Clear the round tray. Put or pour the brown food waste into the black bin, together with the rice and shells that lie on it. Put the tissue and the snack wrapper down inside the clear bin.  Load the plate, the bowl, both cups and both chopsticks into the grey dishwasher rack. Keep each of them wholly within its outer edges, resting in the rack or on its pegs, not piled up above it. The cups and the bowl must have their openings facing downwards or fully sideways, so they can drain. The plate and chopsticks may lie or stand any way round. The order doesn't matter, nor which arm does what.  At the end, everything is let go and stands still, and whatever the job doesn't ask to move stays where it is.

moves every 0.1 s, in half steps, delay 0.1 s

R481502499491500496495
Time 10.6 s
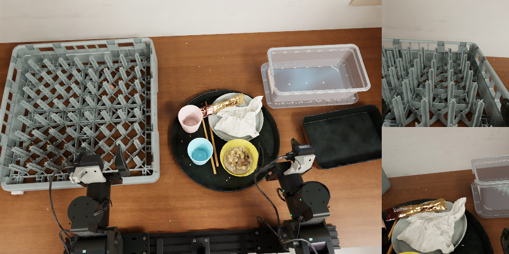C569 R557682308482512598597516516093 L439677303492507599600496508093

R462506496482498495495
R425504493463500487485
R407484496455508484487
R396478501450516481481
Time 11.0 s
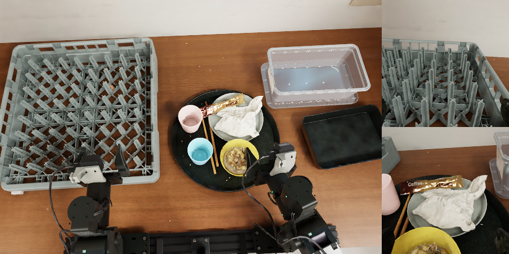C569 R541690305472538588596511526077 L439677303492507599600496508093

R402478507449526483487
R391472509450526488481
R372468511452522497487
R359474507451518501482
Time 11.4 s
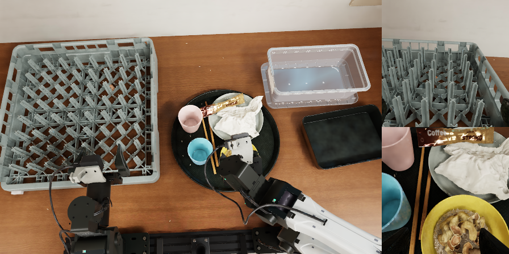C569 R526694303488571569598497520055 L439677303492507599600496508093

R349480503448512502487
R370486497455508506489
R392488496464506510494
R434486494481504511500
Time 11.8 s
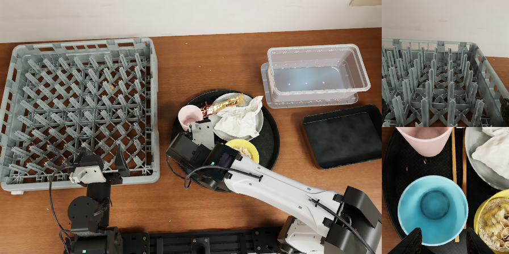C569 R505694304499590544599493515035 L439677303492507599600496508093

R457486496492502512500
R474484495498502511500
R478484497502500508500
R479482498502500508500
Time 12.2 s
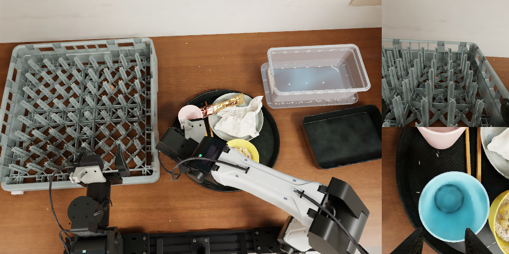C569 R503694303498592540599496514035 L439677303492507599600496508093

R480482501503500507500
R484486502
R492492502
hold
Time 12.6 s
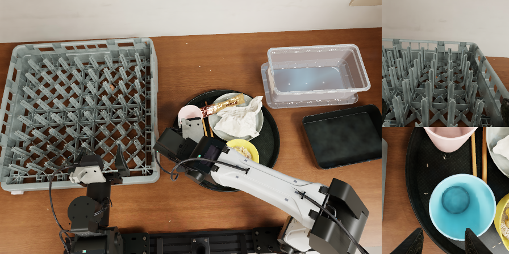C569 R500692303495591541599499514035 L439677303492507599600496508093

hold
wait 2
R494518508
R488534518
R486552524
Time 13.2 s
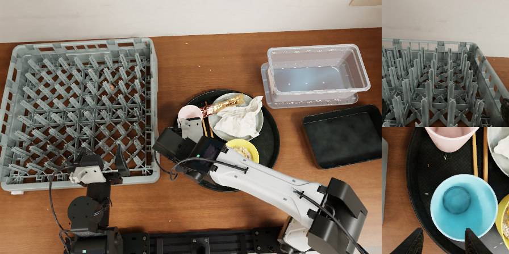C569 R499694304495591541599499514035 L439677303492507599600496508093

R492566526
R505570518
R518572509496498492500
R523562506496498492500
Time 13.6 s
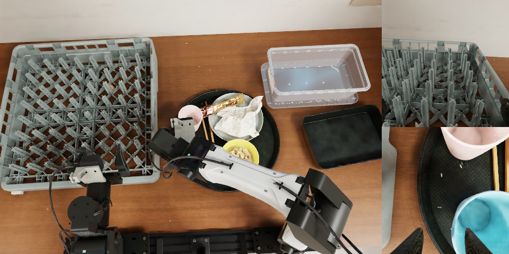C569 R494702307493590542599501514035 L439677303492507599600496508093

R524554504496500492500
R522540503497500493500
R523530501497500493500
R522522503496500495500
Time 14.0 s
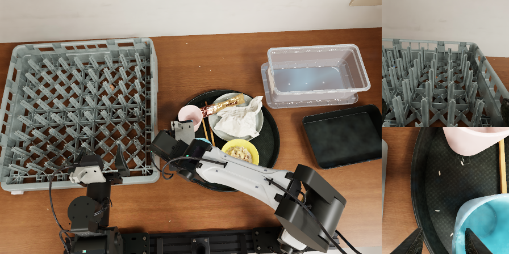C569 R494706307493591542599501514035 L439677303492507599600496508093

R522520503
R522520503
R522520503
R518516502499498494465
R509508501499498497465
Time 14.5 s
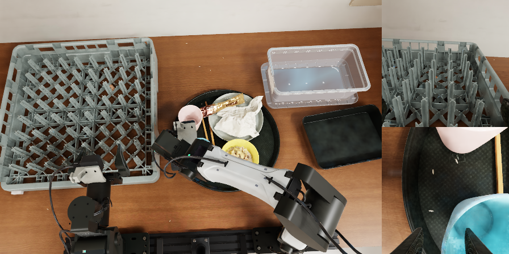C569 R497708308495591541599499514011 L439677303492507599600496508093

R504504501501498498489
R503506499498500499492
R504506498498500499492
R503506499500502500492
